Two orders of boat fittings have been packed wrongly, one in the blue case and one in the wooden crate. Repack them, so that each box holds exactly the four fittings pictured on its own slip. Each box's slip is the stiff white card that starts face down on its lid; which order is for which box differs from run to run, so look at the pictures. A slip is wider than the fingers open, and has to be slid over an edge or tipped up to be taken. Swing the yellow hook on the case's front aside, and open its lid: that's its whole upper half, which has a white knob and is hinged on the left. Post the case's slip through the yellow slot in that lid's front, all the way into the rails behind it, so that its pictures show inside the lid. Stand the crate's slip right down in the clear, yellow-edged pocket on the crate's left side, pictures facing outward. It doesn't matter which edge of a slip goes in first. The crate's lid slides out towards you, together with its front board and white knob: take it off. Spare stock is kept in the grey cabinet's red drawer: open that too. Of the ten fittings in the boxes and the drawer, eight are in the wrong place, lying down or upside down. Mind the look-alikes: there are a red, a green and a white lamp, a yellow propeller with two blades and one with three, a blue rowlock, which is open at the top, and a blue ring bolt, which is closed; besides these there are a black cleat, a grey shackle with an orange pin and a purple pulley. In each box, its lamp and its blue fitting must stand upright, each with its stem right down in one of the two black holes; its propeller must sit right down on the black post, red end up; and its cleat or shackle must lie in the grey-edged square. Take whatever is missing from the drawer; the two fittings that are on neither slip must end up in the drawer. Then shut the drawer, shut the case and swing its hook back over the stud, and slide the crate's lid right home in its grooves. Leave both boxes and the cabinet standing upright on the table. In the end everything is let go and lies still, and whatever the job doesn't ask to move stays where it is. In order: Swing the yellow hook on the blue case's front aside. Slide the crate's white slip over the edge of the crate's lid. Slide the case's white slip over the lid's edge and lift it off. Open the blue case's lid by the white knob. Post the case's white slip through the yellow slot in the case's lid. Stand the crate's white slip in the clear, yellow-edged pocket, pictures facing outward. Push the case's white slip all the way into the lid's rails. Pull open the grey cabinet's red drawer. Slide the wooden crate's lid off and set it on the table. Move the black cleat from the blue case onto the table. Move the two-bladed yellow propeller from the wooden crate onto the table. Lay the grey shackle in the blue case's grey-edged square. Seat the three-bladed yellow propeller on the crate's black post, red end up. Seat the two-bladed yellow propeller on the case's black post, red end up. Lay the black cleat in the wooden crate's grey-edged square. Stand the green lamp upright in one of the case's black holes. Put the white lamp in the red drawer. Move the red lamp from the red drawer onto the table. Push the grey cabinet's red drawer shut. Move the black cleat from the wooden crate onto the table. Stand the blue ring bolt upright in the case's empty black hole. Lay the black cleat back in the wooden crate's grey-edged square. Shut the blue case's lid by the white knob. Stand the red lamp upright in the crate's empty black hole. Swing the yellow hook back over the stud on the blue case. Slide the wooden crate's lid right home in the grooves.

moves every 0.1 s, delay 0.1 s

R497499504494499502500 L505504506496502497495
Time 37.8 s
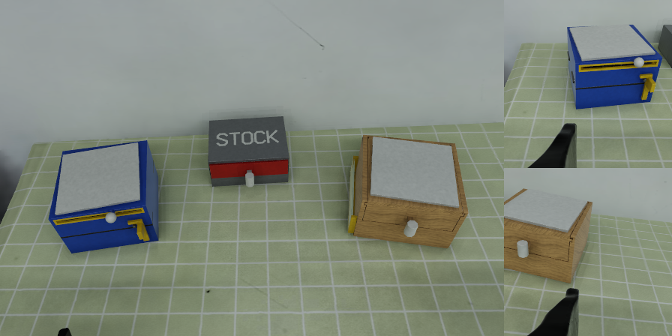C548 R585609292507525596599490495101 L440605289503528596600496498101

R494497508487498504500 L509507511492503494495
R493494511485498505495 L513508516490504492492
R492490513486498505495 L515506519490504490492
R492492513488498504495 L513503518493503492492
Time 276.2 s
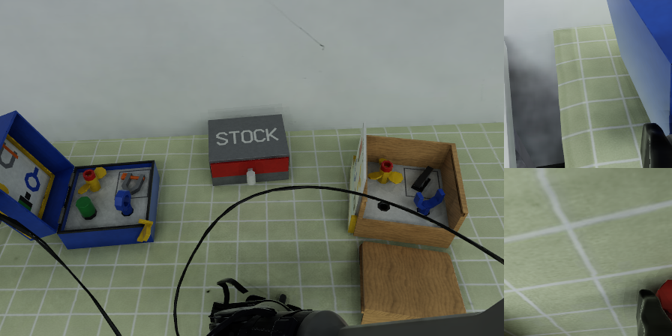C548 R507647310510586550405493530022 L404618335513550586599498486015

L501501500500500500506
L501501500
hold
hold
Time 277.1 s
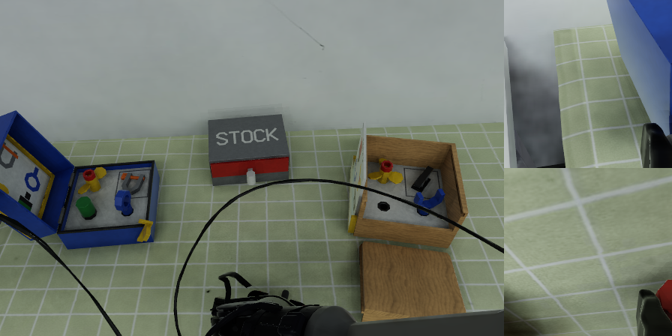C548 R508643310510586550405494529022 L404618335513550586599498486015

R497484500
R497491501
R497493501
R497493501
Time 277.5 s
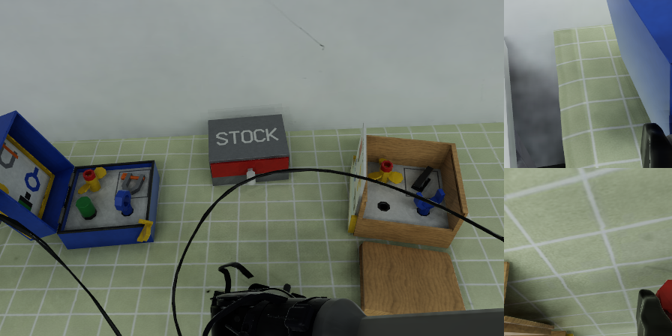C548 R509639310510586550405494530022 L404618335513550586599498486015

R496494500
R497495501
R498496500
R499498500
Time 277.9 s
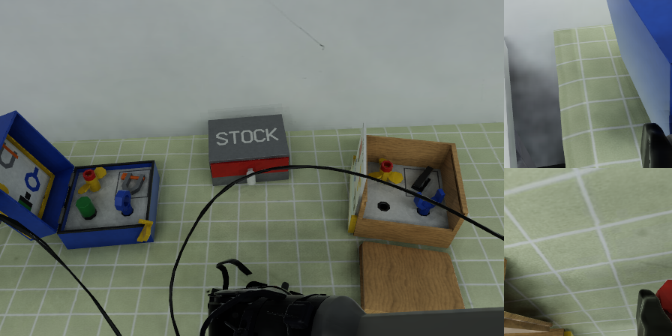C548 R508638310510586550405494530022 L404618335513550586599498486015

hold
hold
hold
R490499512501504505500 L505496500
R480498524502508510500 L509491500
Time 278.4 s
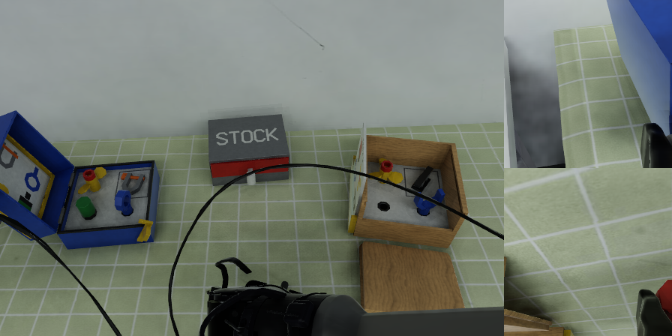C548 R507637310509586550405493530022 L405618335513550586599498486015

R469500533502511516500 L517486500
R465505537502514519500 L524481502500501500500
R460508533500514524500 L530479503
R457509528498513528500 L533480504
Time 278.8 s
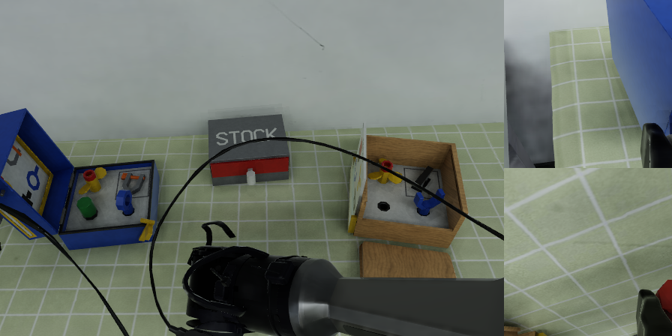C548 R500636319503585552410480539022 L408616335511551585599498488015

R456509517495512530500 L536485504
R456508510493511532500 L537489504
R457506500491510532500 L538494504
R458504495490509533500 L537498503
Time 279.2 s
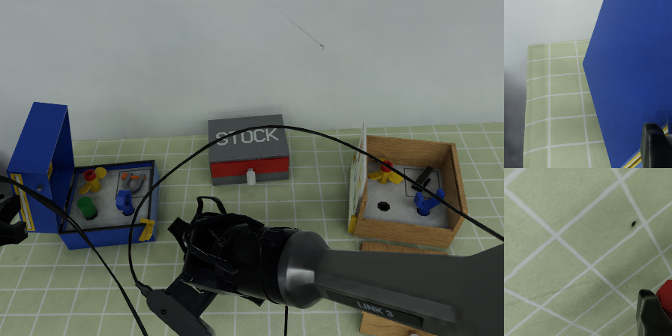C548 R485638325481585549430453553022 L419610336512550586599497488015

R463500489490509533500 L535503503500501500500
R469498485489510532500 L533507502
R476492485488511532500 L530511502
R479485486489512532500 L528514502
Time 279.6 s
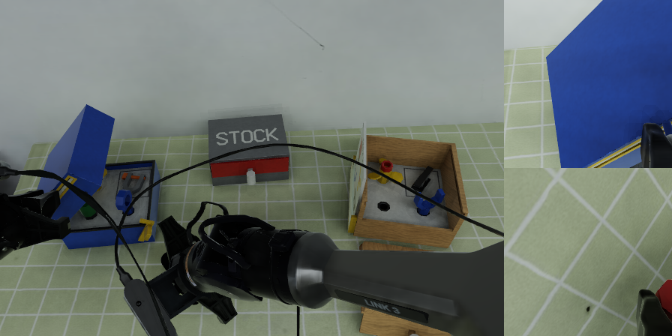C548 R473639320457580543454440565022 L432611337514549586599496486015

R486480488489514532500 L526517502
R491479490490516532500 L525519502
R499478493490517531500 L520520502
R505476496491519531500 L517521502
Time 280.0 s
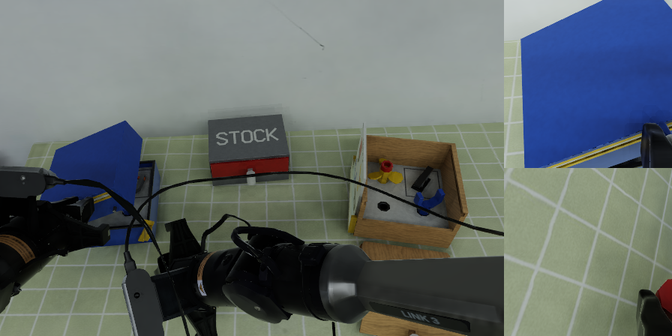C548 R468635315439568542485439577022 L441617338514550585599497486015

R515476499492520530500 L513518502
R523476503493522529500 L510515502
R534477507494524527500 L505508501
R542479511496525525500 L501502501
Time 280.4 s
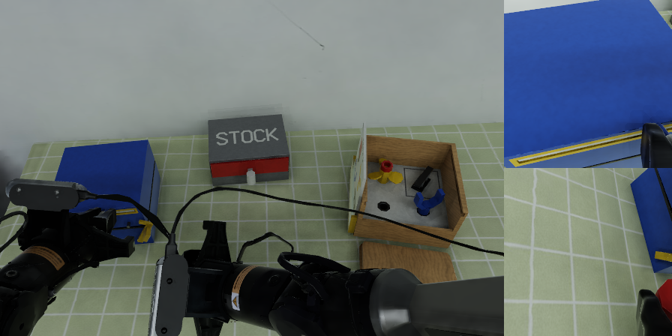C548 R472628313432552551520446582022 L446623338513551585599498485015

R548481513497525522500
R552483515499525520500
R554486515500525517500
R556488515500524515500
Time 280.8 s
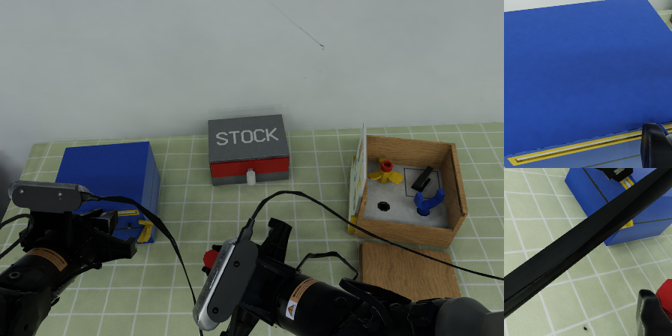C548 R486623316437540567552457574022 L447623338513551585599499485015

R557490514501523513500 L499500501501500499518
R558492514501522511500 L500500501500500499518
R558493513502521510500 L501498502501500499509
R559494512502521509500 L501495503
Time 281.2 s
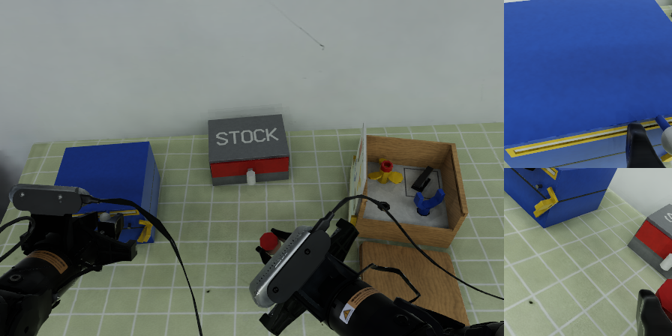C548 R503620321451534581573465559022 L447624338513552585599498486032

R559495511502521508500 L500491494
R559496510502521508500 L499487486
R559498511501522507500 L498485480
R560500512501522507500 L497487478
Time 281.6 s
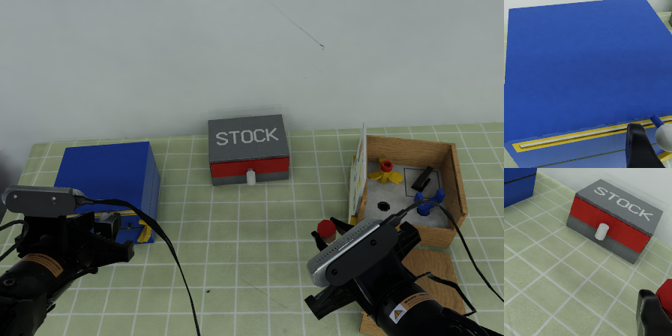C548 R518619324466530589585470543022 L446622336513550586599497487032

R558504516498522508500 L498493485
R556506518497522508500 L499498492
R547511526493521510500 L509493502504499500500
R539516532491519511500 L518487509509497500500
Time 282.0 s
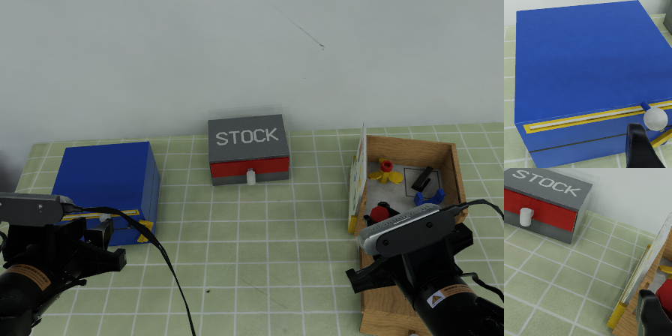C548 R538620330488532594596479519022 L446619332513549586599497487032

R525521540488515512500 L525485514512495504500
R515524545486511512500 L527488516512494509500
R506523542487506510500 L526498514507492517495
R502520538489503508500 L526507511504491522495
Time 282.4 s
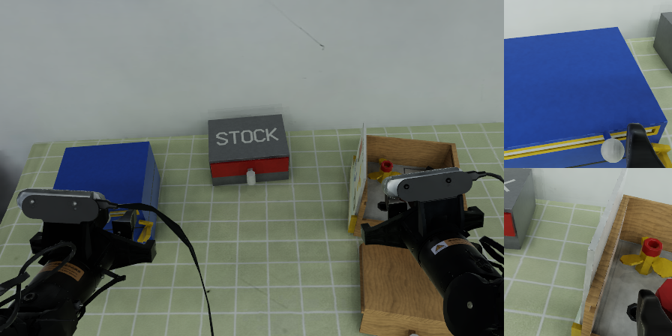C548 R546625343500543590600495503022 L455616335508541591600503490031

R500514523493501504500 L518525500496489528494
R500510511497500501500 L512538492490486531500
R501506503 L502539485488486527500
R501505501 L495535482488487523500
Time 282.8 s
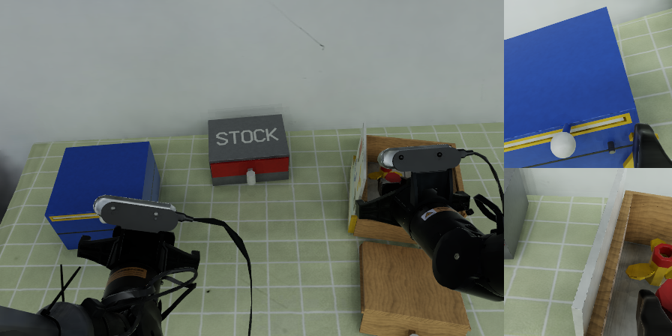C548 R546629350498550586600501501022 L461626335484544588595533501024

R502504502 L495520488493491513500
R502504501 L498507495497496506500
R501509502
R501514501 L503498502
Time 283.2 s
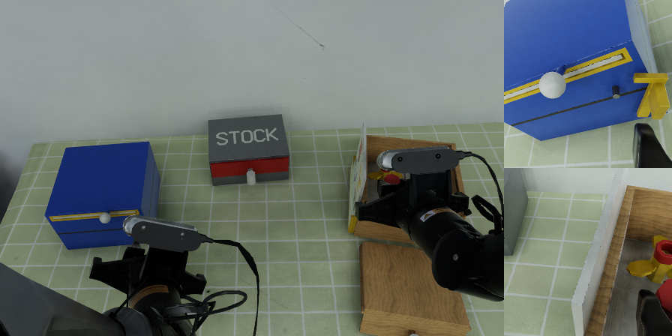C548 R546630350498551586600500502022 L459634331468548582588547506024

R501511501 L504498502
R501505500 L504498502
R502501499 L504498501
R502501499 L503499501
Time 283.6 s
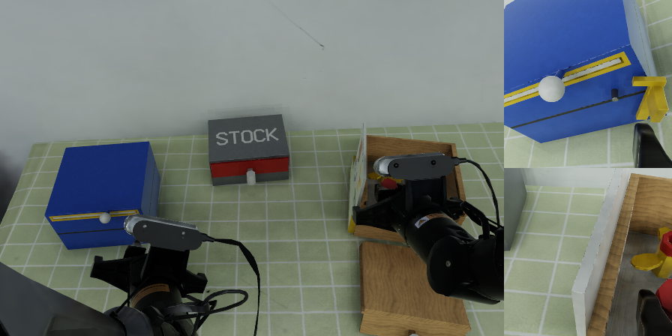C548 R546633351498551586600500502022 L460633332469548582588547506024

R502501499
R502501499
R502501499
R502502499
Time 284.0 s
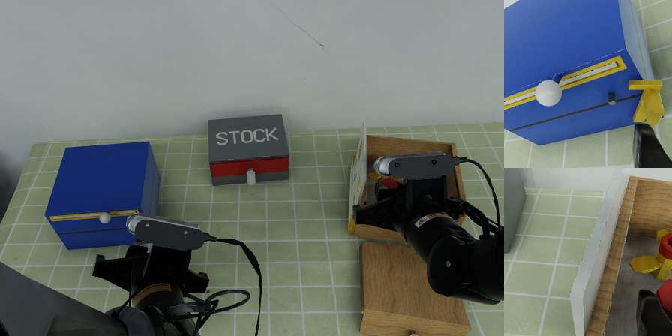C548 R546633351498550587600500502022 L460633332469548582588547506024

R501502499
hold
hold
hold
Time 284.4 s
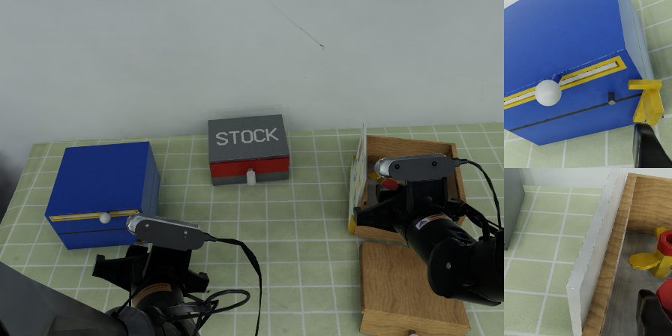C548 R546633351499550587600500502022 L460633332469548582588547506024

hold
R501501498500500500490 L497503505
R501501497 L495507511501501500500
R500503498 L493509516
R499503499 L492509519
R499504500 L495506514
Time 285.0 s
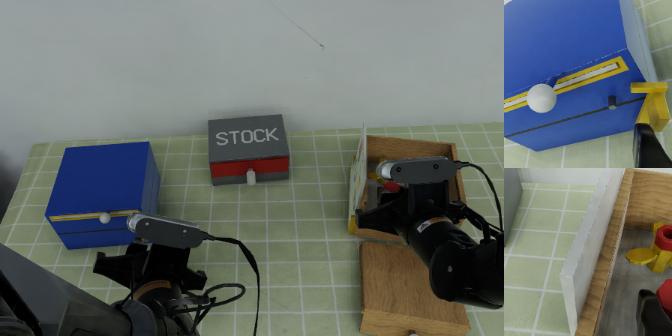C548 R547634350499550586600500501022 L459636335469547582588548505024

R498505500 L498503507
R498505500 L500502503
R498506499
R498507499
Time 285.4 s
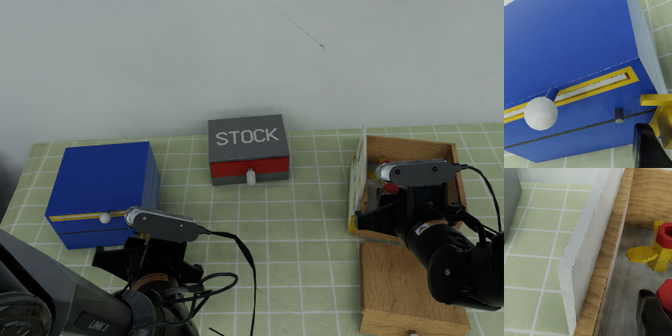C548 R547635351499549587600500501022 L458636337469547583587548506024

R499508499
R499510500 L501501500500500499492
R499512502 L500501500499500499492
R499509501 L500501500499500499488
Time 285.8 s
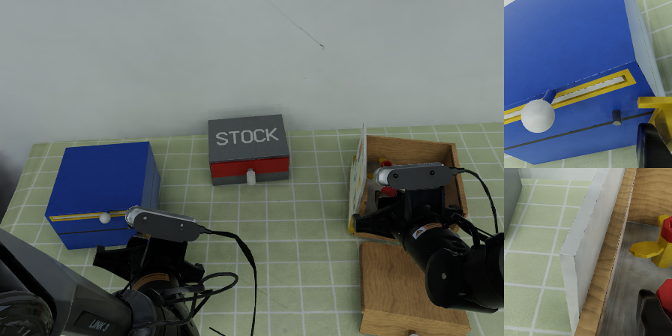C548 R546637351499549587600500502022 L458636337469547583588547506018

R499505501 L500501500499500500489
R500501501 L500500500500500500492
L500500500500500500494
L499499500501500492495
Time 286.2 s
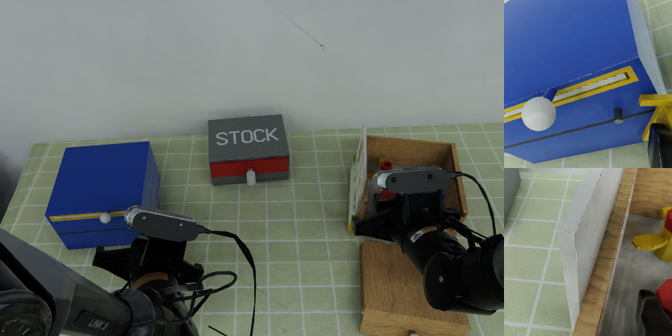C548 R546638351499550587600499502022 L458637337469547583588547506007

L497498500501500484495
L495498499501501478494
L495498499502501476494
L494498499502501476494
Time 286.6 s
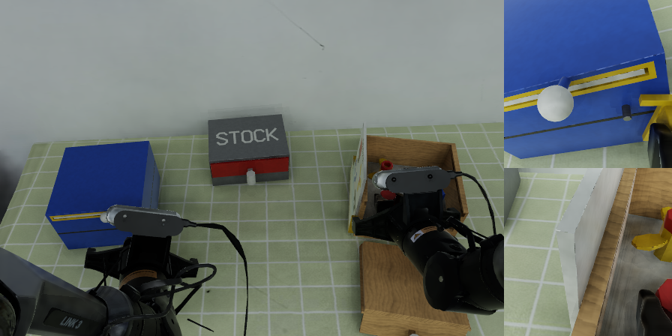C548 R546638351499550587600500502022 L457636338477551583595531507007

L494499499502501476494
L494499498501501476494
L494499498501501477494
L497500498501501485494
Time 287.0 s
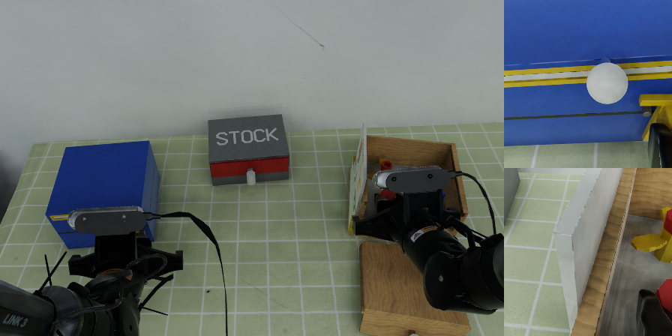C548 R546638351499550587600500502022 L455635338490553584600507507007

L499500498500501493494
L500500499500500497494
L499500499500498496494
L500500498500499496494
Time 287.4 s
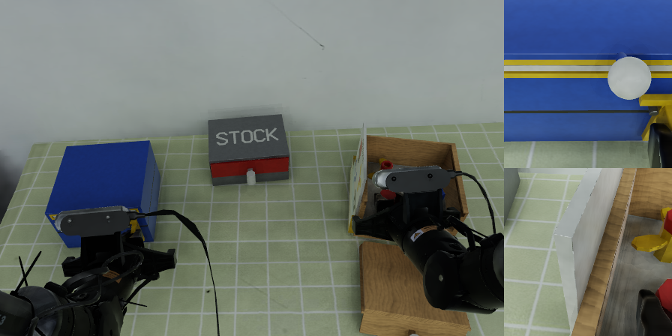C548 R546638351499550587600500502022 L453635338497553585600497505007

L500500498500499496494
L501500498500499497516
L500500499500498497516
L499500499500499499511
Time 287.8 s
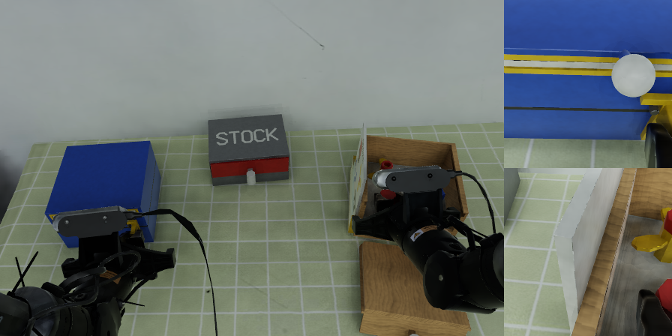C548 R546638351499550587600500502022 L453635337498553585600495506011

hold
L499500500500501503500
L499500500500501503500
hold
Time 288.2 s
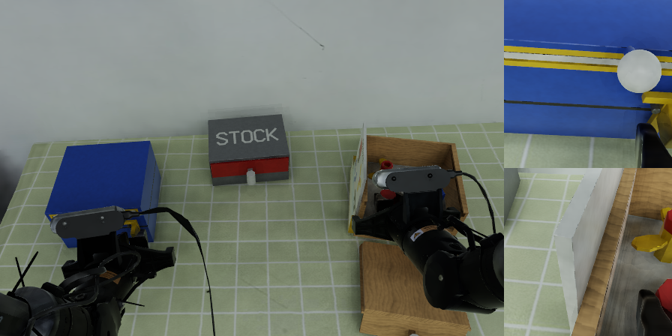C548 R546638351499550587600500502022 L453635337498553585599492507022

hold
L501493490
L501487480
L501479473
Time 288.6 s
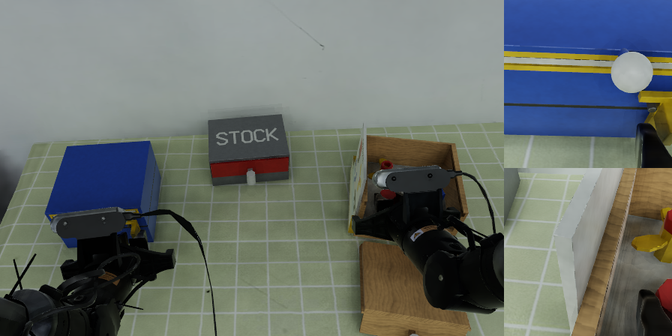C548 R546638351499550587600500502022 L454634336498553585600494506022

L500475471
L500475474
L500477477
L500487486
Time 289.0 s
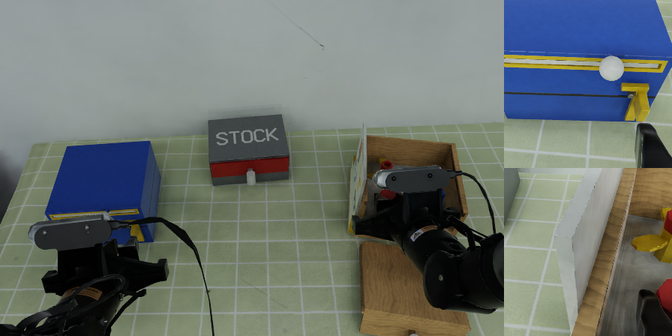C548 R546638351499550587600500502022 L454624327498552586600494506022

L500496492
L500501497
L501501498
hold
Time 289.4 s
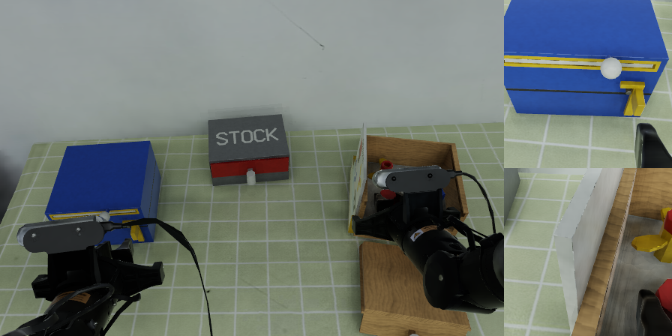C548 R546638351499550587600500502022 L454622325497552585600494507022

hold
hold
hold
hold
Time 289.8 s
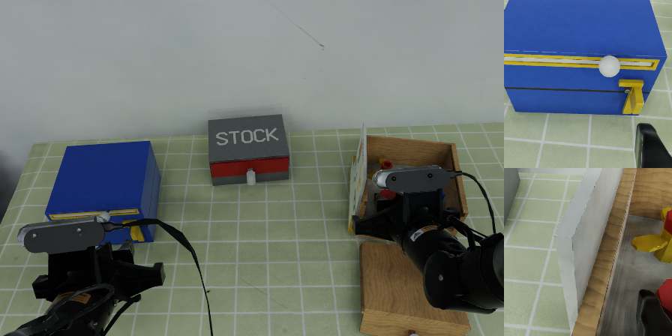C548 R546638351499550587600500502022 L454622324498553585600494507022

hold
R500501500500500501514
R500500500500500501511
R500500500500500500506
R500497501
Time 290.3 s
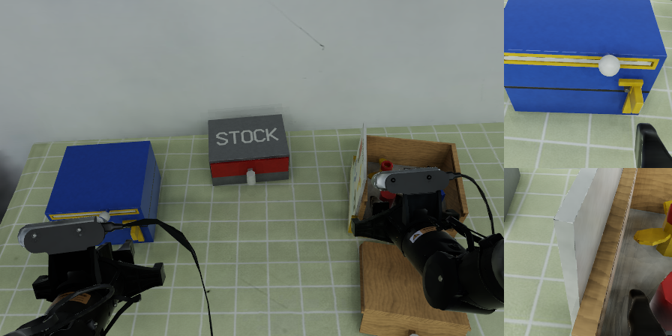C548 R546640351498551586600500502032 L454622324498553585600494507022

R501496502
R500497502
R501490490
R502484478
R508482468500510509500
R512482464499520518500
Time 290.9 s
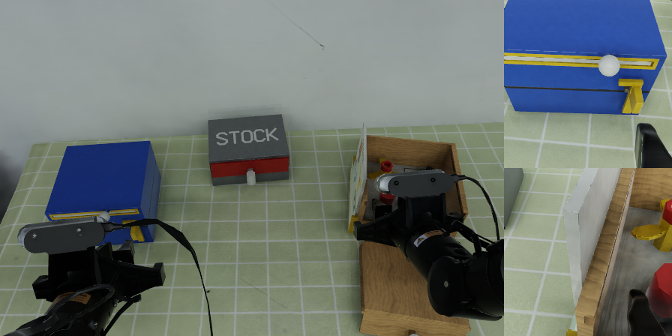C548 R546637347498551586600501501032 L454622324498553585600494507022

R532488461502526512500
R550494458504528503500
R554494464505522492500
R548491471505516486500
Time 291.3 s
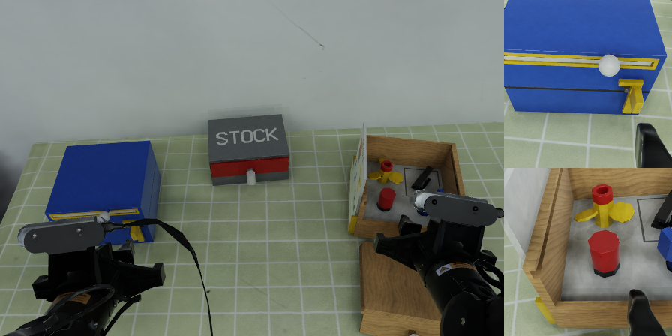C548 R556634335516550585597510476032 L454622324498553585600494507022

R530491483503508489500
R515493491502504494500
R506496496
R503497497
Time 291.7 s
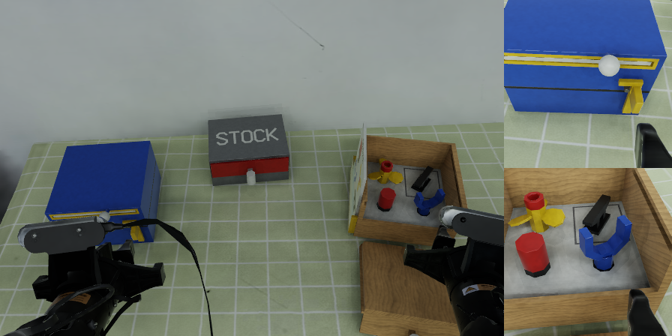C548 R565632331529545584594502467032 L454622324498553585600494507022

R503497498
R503497498
R503498498
R502499498
